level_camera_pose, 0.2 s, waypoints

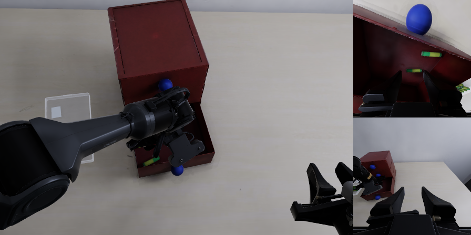R 271 478 153, -5 41 91, 100 2 5, 41. L -10 683 304, -14 97 22, -82 1 -57, 52. Camera 722, 5 89 46, 100 -5 0
R568619288495541591600502505041 L497671326486597522418501443052

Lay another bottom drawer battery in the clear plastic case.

R568619288495541591600502505042 L496674326485597521418500443053
